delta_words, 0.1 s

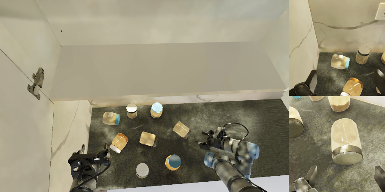R 388 999 293, -62 66 42, 68 18 71, 87. L -188 690 164, -7 55 83, 100 0 8, 87. Camera 1109, 3 86 51, 100 -3 0

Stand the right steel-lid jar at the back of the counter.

R right 3 down 23 away 8 tipaway 2 ccw 3 tipleft 2
